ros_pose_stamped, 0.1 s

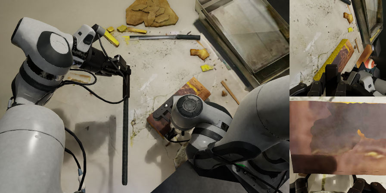R 263 -137 28, -5 -1 -100, 9 -100 1, 70. L 524 -81 239, -43 -55 -71, -43 -57 70, 25. Camera 233 58 943, 24 -19 -95, -61 -79 0
right_pose: {position: {x: 0.2628, y: -0.1370, z: 0.0284}, orientation: {x: 0.999, y: 0.044, z: -0.023, w: 0.004}}
right_gripper: {position: 0.0699}
left_pose: {position: {x: 0.5244, y: -0.0810, z: 0.2385}, orientation: {x: 0.876, y: -0.298, z: -0.127, w: 0.358}}
left_gripper: {position: 0.0250}

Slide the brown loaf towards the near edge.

right_pose: {position: {x: 0.2655, y: -0.1393, z: 0.0293}, orientation: {x: 0.999, y: 0.041, z: -0.031, w: -0.001}}
right_gripper: {position: 0.0697}
left_gripper: {position: 0.0002}
